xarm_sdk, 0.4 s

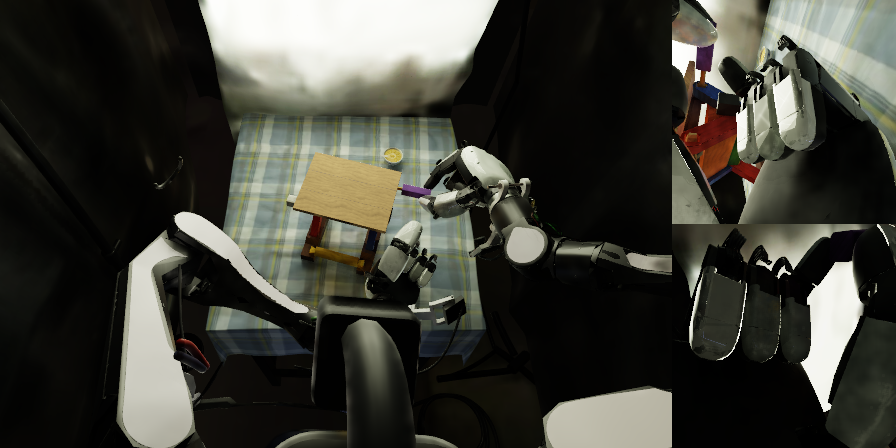R 420 -125 131, 25 93 -27, -96 27 1, 15, tips 45 93 66, 46 52 71, 24 75 6, 38 73 -9, 50 73 -26. L 353 -101 123, 87 6 49, 49 -19 -85, 27, tips 38 -99 72, 39 -45 74, 23 -73 11, 38 -73 -4, 48 -73 -18. Camera -12 25 755, 50 1 -86, 3 -100 1
right.set_servo_cartesian([419.9, -124.9, 130.7, 178.3, 74.3, -107.1])
right.set_gripper_position(131)
right.move_thumb(44.8, 92.6, 65.6)
right.move_index(45.6, 51.5, 70.7)
right.move_middle(23.9, 75.5, 5.6)
right.move_ring(38.2, 72.9, -8.8)
right.move_little(49.7, 72.7, -26.0)
left.set_servo_cartesian([353.3, -100.8, 123.5, -60.0, -11.2, -92.7])
left.set_gripper_position(243)
left.move_thumb(38.1, -98.8, 72.0)
left.move_index(38.9, -44.9, 74.2)
left.move_middle(22.9, -72.7, 11.2)
left.move_ring(38.2, -72.6, -3.5)
left.move_little(47.6, -73.1, -18.3)

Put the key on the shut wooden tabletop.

right.set_servo_cartesian([421.5, -118.5, 131.2, 178.2, 74.6, -107.2])
right.set_gripper_position(0)
right.move_thumb(44.8, 92.8, 65.6)
right.move_index(45.5, 51.8, 70.6)
left.set_servo_cartesian([353.2, -100.8, 123.7, -60.0, -11.2, -92.7])
left.set_gripper_position(302)
left.move_thumb(38.1, -98.0, 71.8)
left.move_index(38.9, -45.7, 73.9)
left.move_middle(23.0, -72.7, 11.3)
